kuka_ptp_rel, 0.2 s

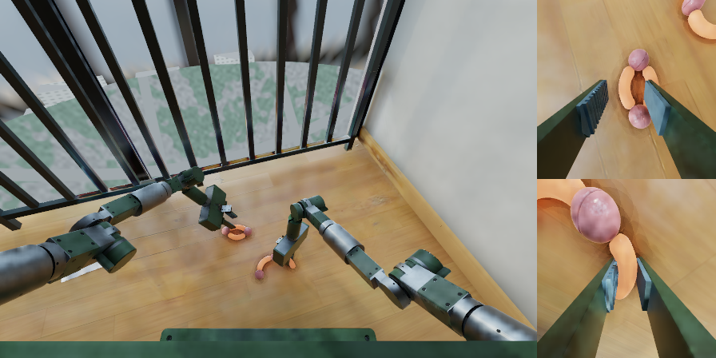R joints 136 -102 -124 -23 22 75 -27, 518 -75 17, -13 3 -99, 78 -62 -12, 20. L joints -130 -95 131 -22 -64 53 91, 657 142 61, -1 -53 -85, -100 3 0, 42. Torso joints 221. Base. Camera 143 2 954, 63 0 -77, 0 -100 0

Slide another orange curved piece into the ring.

R: PTP_REL {A1 0.00, A2 0.00, A3 -0.01, A4 0.14, A5 0.00, A6 -0.07, A7 -0.03}
R: GRIP(4.2)
L: PTP_REL {A1 -1.42, A2 -1.87, A3 -1.75, A4 5.95, A5 -0.65, A6 -2.08, A7 3.24}
L: GRIP(40.5)
